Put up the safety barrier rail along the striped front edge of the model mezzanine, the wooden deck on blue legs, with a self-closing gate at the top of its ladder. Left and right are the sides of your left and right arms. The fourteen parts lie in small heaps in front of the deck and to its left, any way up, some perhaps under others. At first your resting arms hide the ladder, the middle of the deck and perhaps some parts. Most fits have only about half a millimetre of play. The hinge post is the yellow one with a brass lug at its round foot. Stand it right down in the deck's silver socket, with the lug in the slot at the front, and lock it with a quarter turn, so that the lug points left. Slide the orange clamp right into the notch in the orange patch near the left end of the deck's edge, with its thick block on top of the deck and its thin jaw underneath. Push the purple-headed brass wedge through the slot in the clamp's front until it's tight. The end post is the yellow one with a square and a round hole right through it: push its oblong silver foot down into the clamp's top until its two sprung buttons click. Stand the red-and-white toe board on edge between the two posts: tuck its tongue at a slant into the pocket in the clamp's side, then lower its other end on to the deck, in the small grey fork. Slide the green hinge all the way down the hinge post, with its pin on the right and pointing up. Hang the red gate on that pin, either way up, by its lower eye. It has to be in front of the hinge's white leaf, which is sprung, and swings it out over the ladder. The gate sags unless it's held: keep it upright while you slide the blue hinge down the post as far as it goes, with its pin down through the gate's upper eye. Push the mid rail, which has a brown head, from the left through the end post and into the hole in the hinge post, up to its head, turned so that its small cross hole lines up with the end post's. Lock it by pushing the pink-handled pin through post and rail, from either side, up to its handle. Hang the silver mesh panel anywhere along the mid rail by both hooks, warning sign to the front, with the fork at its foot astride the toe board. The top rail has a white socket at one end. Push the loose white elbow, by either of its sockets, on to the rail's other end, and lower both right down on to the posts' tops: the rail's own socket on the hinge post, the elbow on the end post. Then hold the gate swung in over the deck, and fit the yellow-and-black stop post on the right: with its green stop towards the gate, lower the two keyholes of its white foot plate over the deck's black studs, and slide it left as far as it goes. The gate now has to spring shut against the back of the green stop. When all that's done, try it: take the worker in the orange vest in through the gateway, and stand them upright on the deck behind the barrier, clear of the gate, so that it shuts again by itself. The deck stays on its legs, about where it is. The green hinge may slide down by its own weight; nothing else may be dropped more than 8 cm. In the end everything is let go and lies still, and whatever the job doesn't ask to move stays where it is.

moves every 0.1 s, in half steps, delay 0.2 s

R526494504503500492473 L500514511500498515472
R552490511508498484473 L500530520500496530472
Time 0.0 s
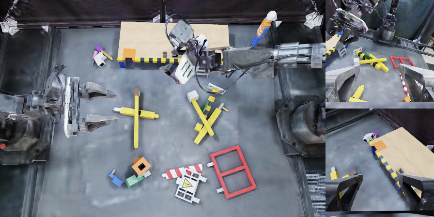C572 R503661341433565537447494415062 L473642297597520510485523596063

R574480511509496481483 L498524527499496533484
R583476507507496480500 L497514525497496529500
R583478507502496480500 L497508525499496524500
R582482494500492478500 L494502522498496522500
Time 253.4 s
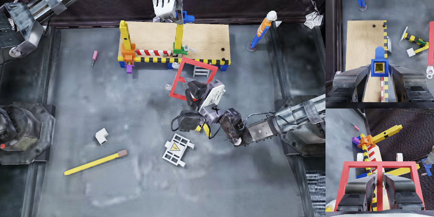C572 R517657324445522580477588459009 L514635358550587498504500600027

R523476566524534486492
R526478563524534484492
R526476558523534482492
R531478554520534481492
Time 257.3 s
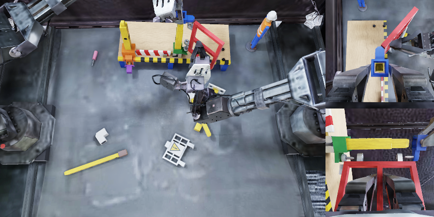C572 R528654352498500600499600500009 L514635358550587498504500600027

R501504497
hold
hold
hold
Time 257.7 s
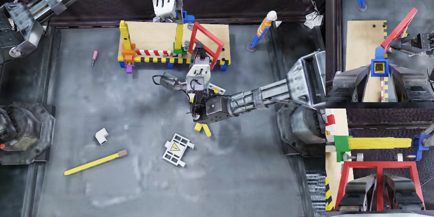C572 R528654352499500600499600500009 L514635358550587498504500600027

hold
R501502497
R501504497
R498502496
R499504498
hold
R500504500
hold
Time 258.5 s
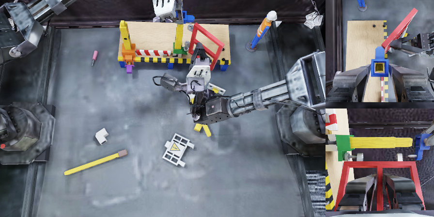C572 R528655352499500600499600500009 L514635358550587498504500600027

R500504500
hold
R500506500
R500508500
R500512500
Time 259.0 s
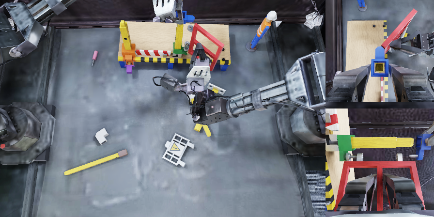C572 R528656352499500600499600500009 L514635358550587498504500600027

R500514500
R500510500
R500512500
R500514500
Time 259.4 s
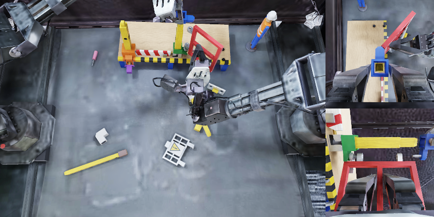C572 R528657352499500600499600500009 L514635358550587498504500600027

R500514500
R500508500
hold
hold
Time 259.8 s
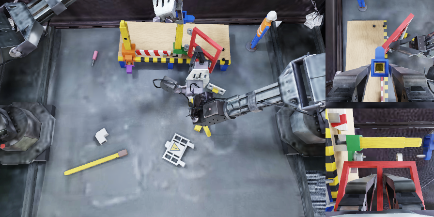C572 R528659352499500600499600500009 L514635358550587498504500600027

hold
L501506502
L503510501497498499490
L504516500495496498490
L504522498493496499490
L499522498
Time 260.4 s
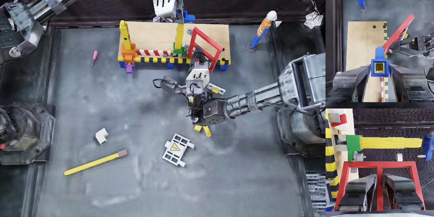C572 R528659352499500600499600500009 L515634358551586498504500600027

L498518501
L496516502
L496512502
L496512502
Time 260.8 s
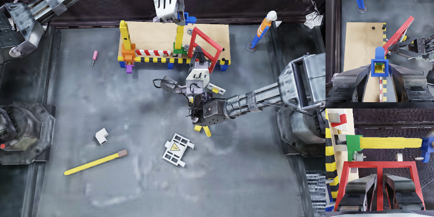C572 R528660352499500600499600500009 L516636358552586497503502600027

L496512502
L497510503
L498508501
L500506500
L500504500
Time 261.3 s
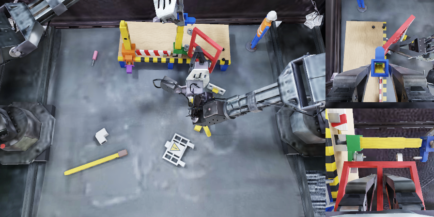C572 R528660352499500600499600500009 L515637358551586497502502600027

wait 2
L499504503
L499504503501502502490
L498506501
L498504501
L499506503
L499508503501504502490
L500508500
L501508502
L500510500
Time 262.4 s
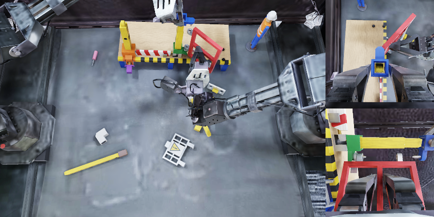C572 R528660352499500600499600500009 L515637358551586496503503600027

L500510500
L500512500
L502512499
L503516501
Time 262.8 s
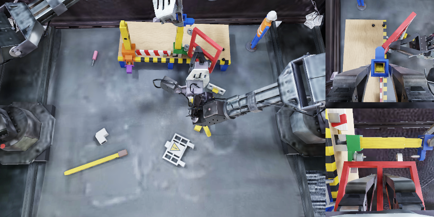C572 R528660352499500600499600500009 L515638358551586496503503600027

L500518500
L500520500
L500520500
L500518500
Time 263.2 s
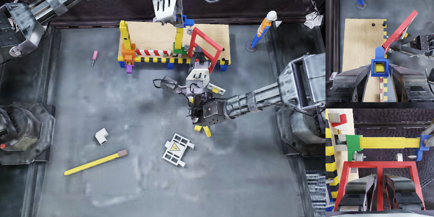C572 R528660352499500600499600500009 L515639358551586496503503600027

L499518498
L499516498
L501516497
L501514497
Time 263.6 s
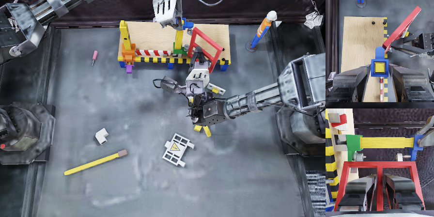C572 R528660352499500600499600500009 L515642359550586496503503600027

L501512497
L499512498
L501510497
L499510498
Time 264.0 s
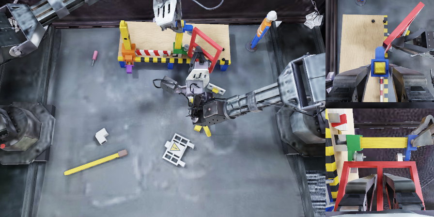C572 R528660352499500600499600500009 L515645359550586496503503600027

L499510498
L499510498
L499510498
L500500500500500500490
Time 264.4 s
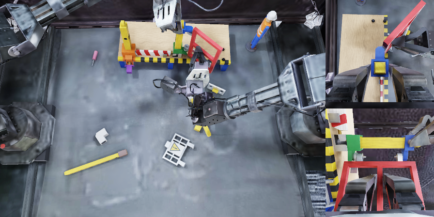C572 R528660352499500600499600500009 L515646359551586496503503600027

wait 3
R500500500501500497524 L500502500500500500524
R500500500499500498524 L500502500500500500524
R500500500499500498519 L500502500500500500520
R500494500
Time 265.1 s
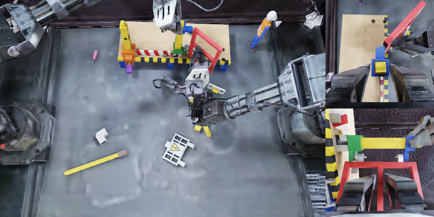C572 R528660352498500600500600500021 L515646359551586496503503600038

R502496499
R502496499
R502496499
R500496500
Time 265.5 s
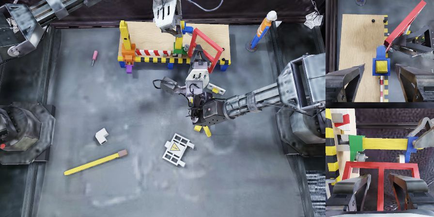C572 R528660352498500600500600500032 L515646359551586496503503600049

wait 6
R496496480501500502500
R494494459502500504500
R480492456496492510500
R466492466488482518500
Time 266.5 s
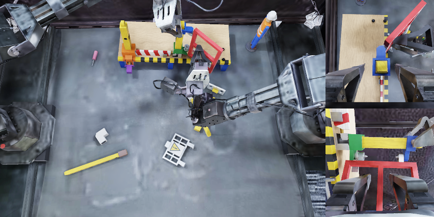C572 R528660350499500600501600500032 L515647359551586496503503600049

R450494490481476523500
R442496507480470526500
R437496511478468524500
R439490515478468524500
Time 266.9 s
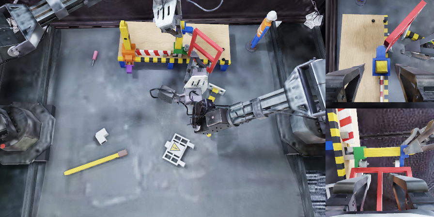C572 R522659345487506599492599493032 L515647359551586496503503600049

R440484512478468524500
R438482508478466524500
R440478501477466523500
R443476498476466521500
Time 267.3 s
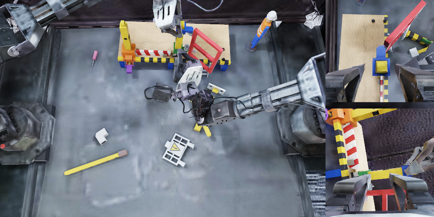C572 R511658346466516593482596477032 L515647359551586496503503600049

R446472490475464519500
R449470487476464516500
R456468482476462514500
R460470478478462514500
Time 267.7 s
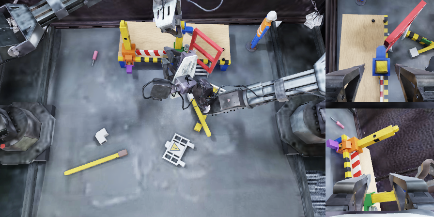C572 R500654344445523580478589460032 L515647359551586496503503600049

R467468473476462510500
R472468468477462507500
R482470462476462504500 L492480501
R492472460476462499500 L483460505502500499500
